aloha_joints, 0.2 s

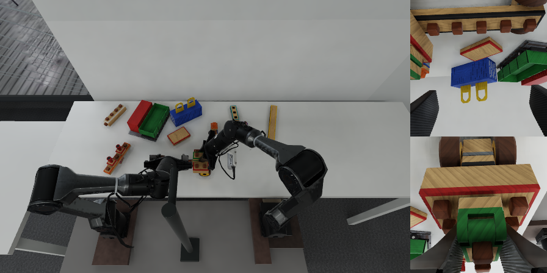R joints 35 92 -58 33 47 105, 230 -29 119, 1 50 -86, -100 2 1, 31. L joints -79 76 -47 51 65 76, 199 86 168, 73 0 -68, 1 100 0, 83. Camera -175 -37 889, 54 0 -84, 0 -100 0
[-1.376, 1.332, -0.824, 0.895, 1.140, 1.324, 0.91, 0.610, 1.614, -1.004, 0.570, 0.823, 1.839, 0.34]

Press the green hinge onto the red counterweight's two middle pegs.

[-1.376, 1.332, -0.824, 0.895, 1.140, 1.324, 0.91, 0.609, 1.656, -0.968, 0.547, 0.819, 1.825, 0.00]
